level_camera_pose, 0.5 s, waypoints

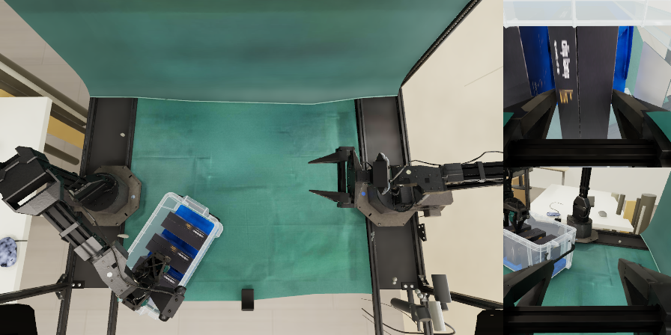R 150 755 171, -100 0 0, 0 -15 99, 65. L -289 946 -84, 0 100 -1, -51 -1 -86, 51. Camera 1058, -1 97 25, 100 1 0
R537689293400500500500485599065 L428736229500600499449499414051

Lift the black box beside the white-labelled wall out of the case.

L427717229500600499449499414010
